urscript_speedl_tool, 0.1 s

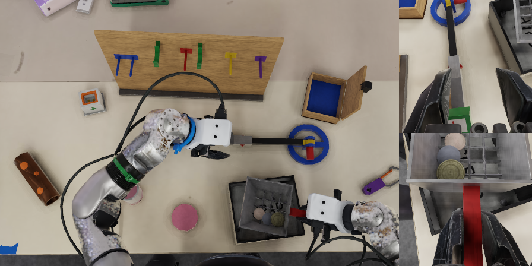R 214 894 96, -64 76 14, 19 -1 98, 15. L 57 841 233, 73 68 -1, -13 12 -98, 42. Camera 959, 0 96 29, 100 0 0

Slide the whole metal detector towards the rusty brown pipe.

speedl(in_tool([0.000, 0.000, 0.000, 0.00, 0.00, 0.00]), a=5) # right
rq_move(255) # right
speedl(in_tool([-0.062, -0.086, 0.127, 0.00, -1.66, -0.37]), a=5) # left
rq_move(129) # left
